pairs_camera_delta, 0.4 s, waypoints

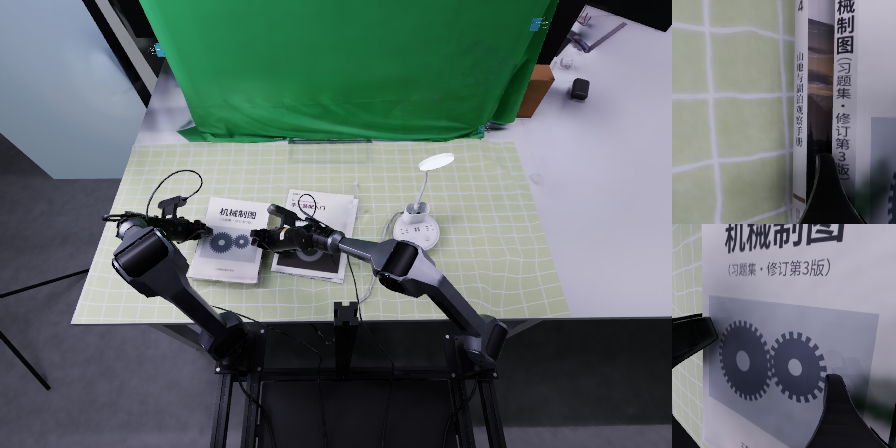R -220 56 1049, -70 14 70, 70 33 64, 31. L -383 26 1044, 43 10 90, 90 -18 -41, 40. Camera 983, 0 -48 -88

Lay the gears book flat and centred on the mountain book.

R: position x=-17 y=-5 z=-26 rotation rx=+2.5 ry=-3.7 rz=+0.6 grip=-2 | L: position x=+28 y=+12 z=+3 rotation rx=-2.0 ry=+6.5 rz=+0.6 grip=-1
